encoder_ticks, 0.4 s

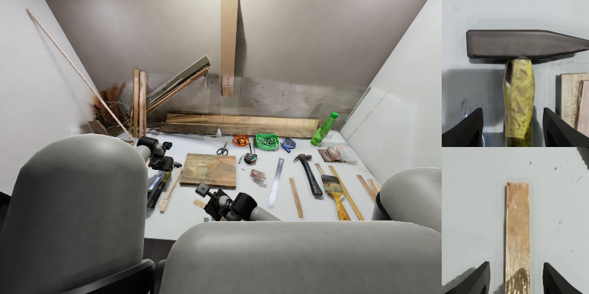R joints 12 22 -55 -120 -16 59 -14, 326 114 42, 28 51 -81, 87 -49 0, 36. L joints -16 36 -14 -81 25 63 -16, 525 344 38, 26 -5 -97, -19 -98 0, 43. Torso joints 708. Base. Camera 65 62 672, 70 0 -72, 0 -100 0
2187,2299,1424,679,1866,2721,1893,36,1865,2463,1887,1128,2330,2769,1871,43,708,0,0,2048

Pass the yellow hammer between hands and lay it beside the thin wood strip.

2209,2366,1559,541,1990,2702,1792,59,1865,2436,1880,1182,2300,2732,1858,44,708,0,0,2048
